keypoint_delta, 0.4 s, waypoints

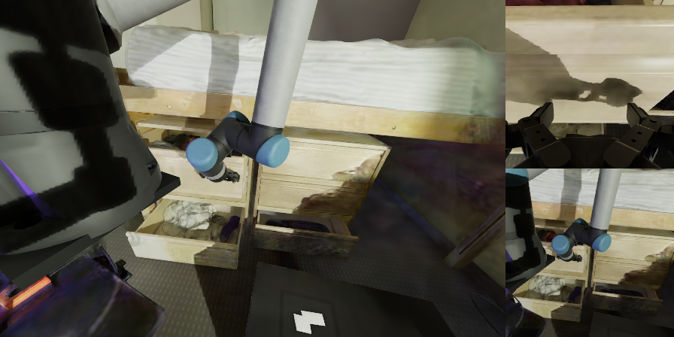R -99 373 566, 6 72 70, 100 0 -9, 85. Camera -172, 3 48 88, 100 -7 0

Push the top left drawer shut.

R502518523500486513500487513
